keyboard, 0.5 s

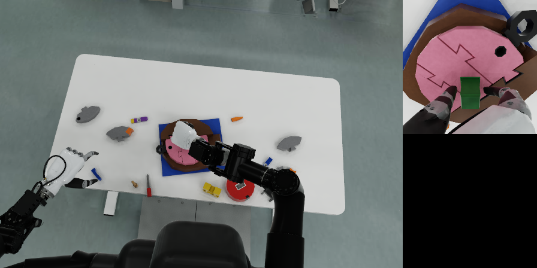R -33 1157 391, 13 98 16, -78 0 62, 36, tips 15 124 189, 17 178 205, -4 127 155, -24 136 149, -45 144 144. L -333 1042 263, 67 72 20, 7 -32 94, 75, tips -1 89 200, -2 193 212, 23 124 157, 41 135 149, 59 146 140. Camera 1223, 2 94 34, 100 -2 0

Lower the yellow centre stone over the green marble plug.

R> d58 r40 s39 k1 e8 j11 z4 L> d24 r63 w78 k14 q10 l18 z5
